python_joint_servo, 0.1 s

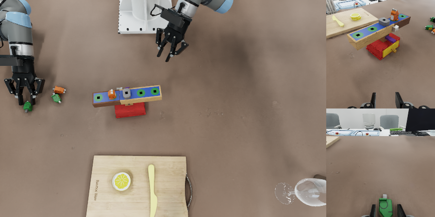R joints 18 -95 89 -28 46 74, 472 -468 23, 84 -3 -54, -3 -100 1, 41. L joints -6 -110 -103 -133 -62 -41, 317 64 88, 54 -42 -73, -61 -79 0, 38. Camera 848 10 803, -39 5 -92, 5 100 4
right.servo_j([0.321, -1.655, 1.549, -0.492, 0.806, 1.291])
right.gripper.move(0.041)
left.servo_j([-0.110, -1.919, -1.804, -2.330, -1.081, -0.721])
left.gripper.move(0.038)

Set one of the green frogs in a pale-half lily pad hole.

right.servo_j([0.328, -1.644, 1.533, -0.480, 0.810, 1.285])
left.gripper.move(0.037)
